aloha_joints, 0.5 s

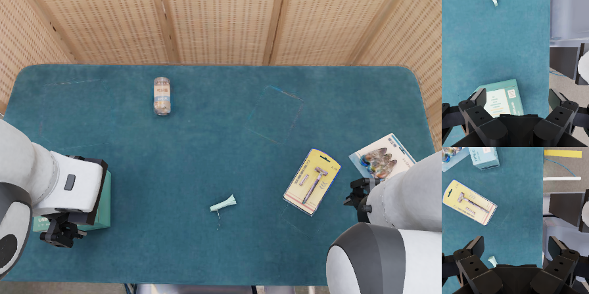R joints 1 -39 0 -153 0 113 44, 332 -247 310, -1 0 -100, -100 -3 1, 85. L joints 0 -41 0 -153 0 111 44, 325 246 319, -1 0 -100, -100 0 1, 85. Camera 245 -13 876, 37 3 -93, 9 -100 0
[-0.001, -0.716, 0.001, -2.675, -0.005, 1.943, 0.776, 1.00, 0.016, -0.688, -0.003, -2.677, -0.002, 1.976, 0.769, 1.00]

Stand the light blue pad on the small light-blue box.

[0.030, -0.718, 0.055, -2.675, 0.035, 1.941, 0.833, 1.00, 0.076, -0.574, -0.024, -2.686, 0.108, 2.075, 0.692, 0.47]
